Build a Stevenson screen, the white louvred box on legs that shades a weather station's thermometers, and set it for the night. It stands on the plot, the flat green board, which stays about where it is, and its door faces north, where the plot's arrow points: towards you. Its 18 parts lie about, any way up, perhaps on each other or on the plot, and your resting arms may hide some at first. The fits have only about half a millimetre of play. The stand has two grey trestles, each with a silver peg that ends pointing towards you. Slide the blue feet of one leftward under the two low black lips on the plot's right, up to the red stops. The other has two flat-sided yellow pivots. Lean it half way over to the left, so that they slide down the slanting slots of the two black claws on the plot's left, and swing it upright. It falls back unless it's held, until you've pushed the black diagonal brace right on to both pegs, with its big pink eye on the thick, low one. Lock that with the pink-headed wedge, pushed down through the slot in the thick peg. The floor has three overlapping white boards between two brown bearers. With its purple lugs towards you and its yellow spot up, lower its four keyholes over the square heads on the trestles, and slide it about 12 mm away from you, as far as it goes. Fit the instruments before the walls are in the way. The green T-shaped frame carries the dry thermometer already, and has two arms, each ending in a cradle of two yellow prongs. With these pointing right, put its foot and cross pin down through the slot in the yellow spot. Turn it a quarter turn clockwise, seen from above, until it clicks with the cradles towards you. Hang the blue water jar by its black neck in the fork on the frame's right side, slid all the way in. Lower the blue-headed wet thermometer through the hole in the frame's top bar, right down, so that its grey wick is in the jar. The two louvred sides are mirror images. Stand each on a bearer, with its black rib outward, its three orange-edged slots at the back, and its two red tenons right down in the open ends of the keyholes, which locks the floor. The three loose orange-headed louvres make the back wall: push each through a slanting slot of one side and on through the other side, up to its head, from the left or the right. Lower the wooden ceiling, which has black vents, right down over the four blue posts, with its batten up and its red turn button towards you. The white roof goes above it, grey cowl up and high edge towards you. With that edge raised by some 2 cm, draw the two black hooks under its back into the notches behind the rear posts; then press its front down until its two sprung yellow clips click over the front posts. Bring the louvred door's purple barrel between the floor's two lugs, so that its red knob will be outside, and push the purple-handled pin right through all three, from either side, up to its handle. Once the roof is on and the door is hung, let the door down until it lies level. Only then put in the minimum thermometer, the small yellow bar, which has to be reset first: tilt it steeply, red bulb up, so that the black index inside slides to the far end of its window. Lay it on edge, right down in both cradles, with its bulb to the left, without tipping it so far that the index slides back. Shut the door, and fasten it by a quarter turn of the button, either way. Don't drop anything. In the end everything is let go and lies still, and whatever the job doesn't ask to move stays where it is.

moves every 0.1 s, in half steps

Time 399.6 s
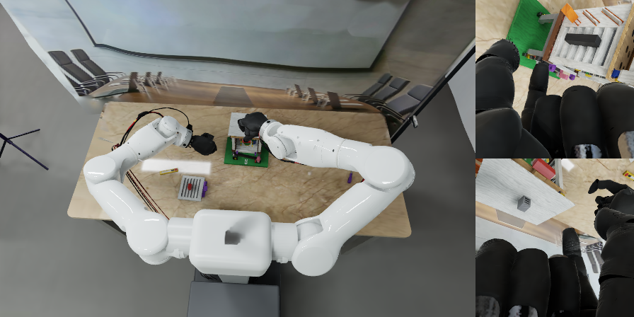C562 R500736398440579490515499401030e588662325 L461782417507585552596508473024e386710343

R464486462506490500500
R464488460504496504500
R457490452504502506500
R449490441504500506500
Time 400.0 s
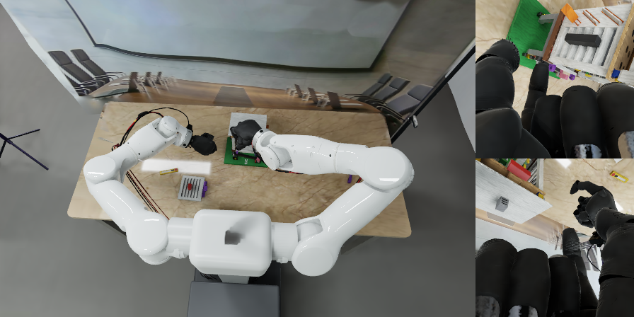C562 R493735389438578492516502401030e587661325 L461782417507585552596508473025e386710343

R462492456
R462494458502504504500
R455494450502514508500
R446496435500512508500
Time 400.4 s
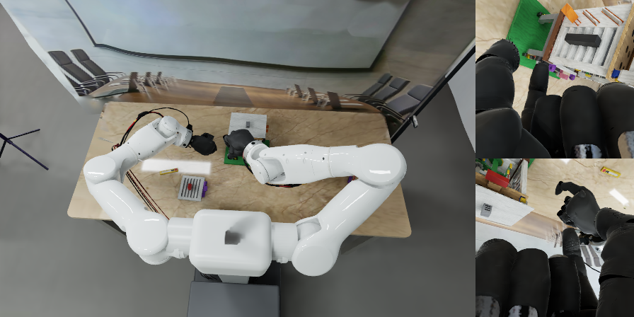C562 R485735380435576497508503400030e584662329 L461782417507585552596508473025e386710343

R462496456500504506500
R462506460502506508500
R460518456500514508500
R457522450498508506500e446512547
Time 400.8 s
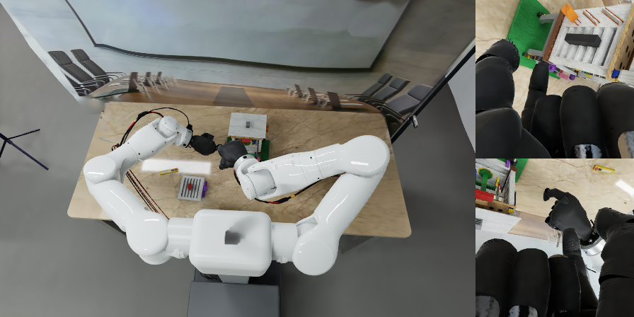C562 R479738371432573502499502400030e578667338 L461782417507585552596508473025e386710343

R466534468500506506500e438506541
R473550483502506504500
R481554485
R486558495498504502500e444514529
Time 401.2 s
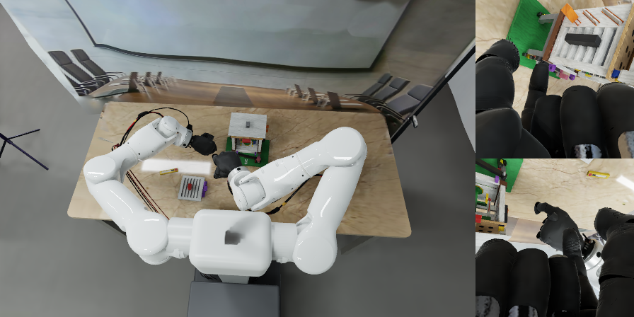C562 R474748367429571505495502400030e568672347 L461782417507585552596508473025e386710343

R490564503e435506526
R494570506500502498500
R496548506
R492548504e453516517
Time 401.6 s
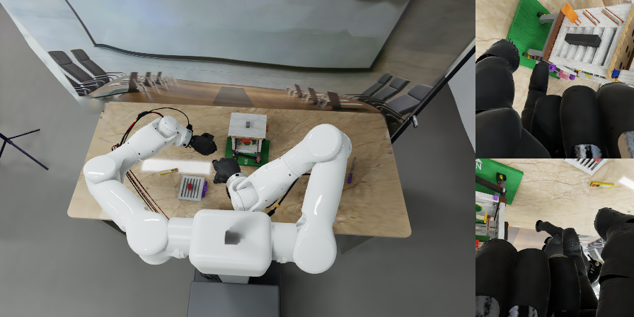C562 R473760367430571505494501400030e558676352 L461782417507585552596508473025e386710343

R490558509502502502500e443524519
R494572508500504498500
R496550506
R492548504
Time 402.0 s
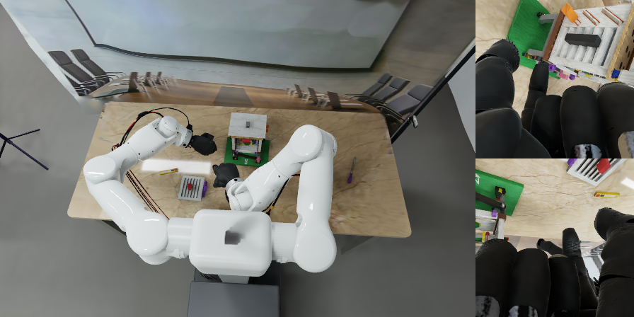C562 R472772368430571506492501400030e549682355 L461782417507585552596508473025e386710343

R490558509502504502500
R492572506
R492550504
R486548507
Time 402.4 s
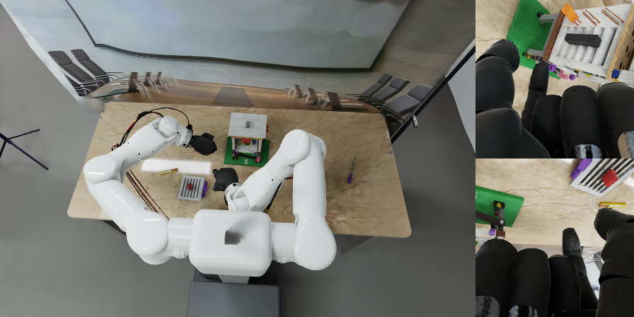C562 R471784369430571507490500400030e544693358 L461782417507585552596508473025e386710343

R479556511500502502500
R479566511
R467560514500504500500
R457556516
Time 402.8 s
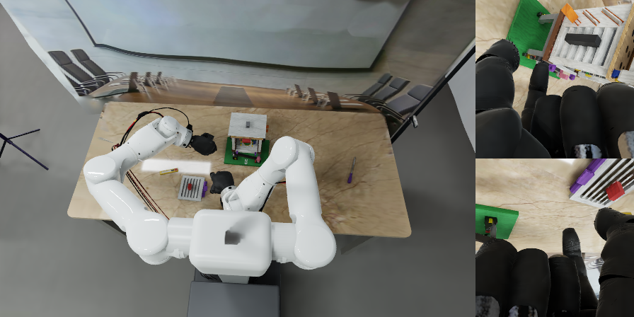C562 R465797371430571508488500401030e538704359 L461782417507585552596508473025e386710343

R451548517e474558495
R445538519e476554493
R437532519
R433526520
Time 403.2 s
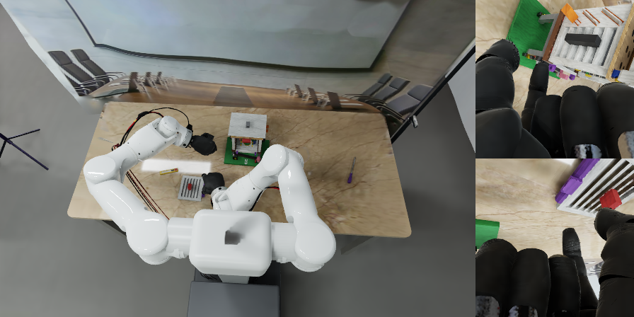C562 R455806375431572508488499401030e531714357 L461782417507585552596508473025e386710343

R453516517
R461510516e489532491
R461510516e493536490
R465512512
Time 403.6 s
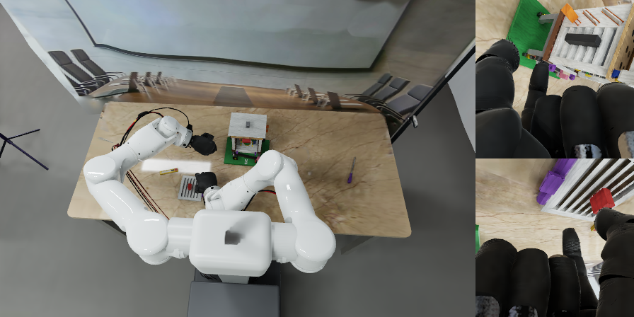C562 R447810377431572508488500401030e527720355 L461782417507585552596508473025e386710343

R470508510
R472504510
R478502509
R482500509e502518496
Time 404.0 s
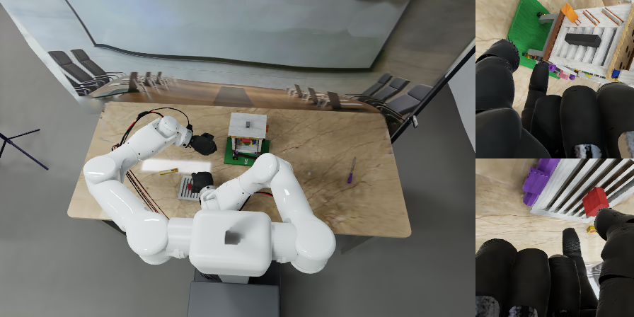C562 R443812378431571508488500401030e524722354 L461782417507585552596508473025e386710343

R484502507e504520496
R484502509
R482500509
R484496505
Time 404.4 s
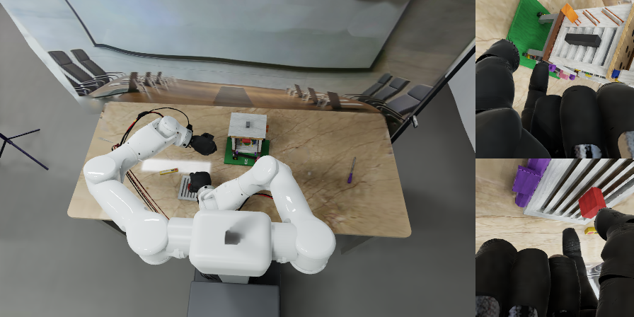C562 R441813379431572508488500401030e524725353 L461782417507585552596508473025e386710343

R490496505
R494496504
R496494504
R496494502
R496494502
R496494502
R496494504
R496494504
R496494504
R496494504
R496494504
R496496504
